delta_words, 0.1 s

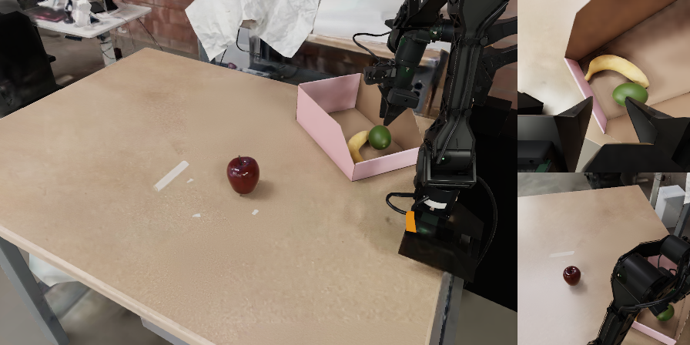R 317 498 834, -18 97 -14, 9 16 98, 46. Camera 617, 1 63 78, 100 -2 0

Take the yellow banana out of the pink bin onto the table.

R left 5 up 1 away 3 tipaway 1 ccw 6 close 1
